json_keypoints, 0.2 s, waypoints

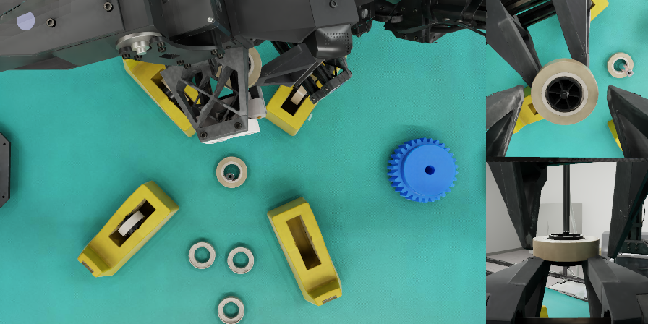R 109 18 244, -54 75 39, 81 59 0, 22. L 106 25 268, 6 -25 -97, -97 -24 1, 62. Camera -1 13 722, 2 0 -100, 1 -100 0
{"right": {"points": [173.4, -71.6, 197.1, 91.9, 5.6, 244.5, 126.0, 30.2, 244.4]}, "left": {"points": [99.0, 55.0, 383.7, 66.0, 14.7, 268.0, 145.7, 34.3, 267.6]}}

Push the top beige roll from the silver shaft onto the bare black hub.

{"right": {"points": [172.4, -71.3, 196.6, 99.3, 12.3, 243.2, 115.5, 24.0, 243.3]}, "left": {"points": [94.7, 71.3, 406.0, 62.5, 22.0, 293.6, 143.1, 39.0, 293.2]}}
